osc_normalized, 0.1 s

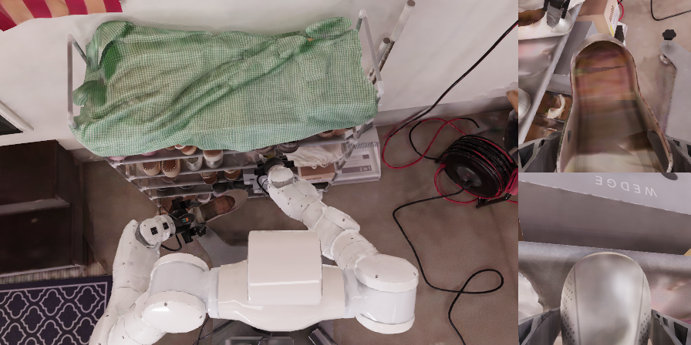R 518 5 -110, 65 16 -74, -24 97 0, 55. L 278 239 -27, 40 -56 -72, -91 -32 -26, 64. Camera -39 48 1362, 32 0 -95, 0 -100 1

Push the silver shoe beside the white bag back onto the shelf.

[0.000, 0.000, 0.000, 0.000, 0.000, 0.000, 0.51, 0.000, 0.000, 0.000, 0.000, 0.000, 0.000, 0.47]
